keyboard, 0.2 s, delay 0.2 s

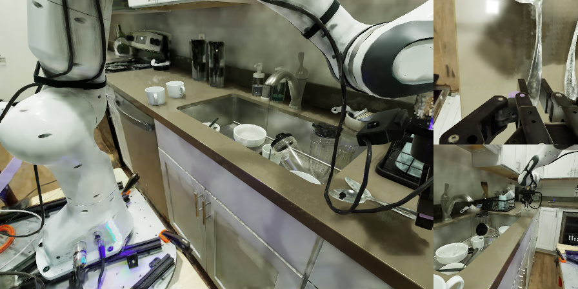R 364 291 251, 15 98 -14, 71 -1 71, 19. Camera 345, 0 50 87, 100 0 0

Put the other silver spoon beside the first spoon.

> f5 x18
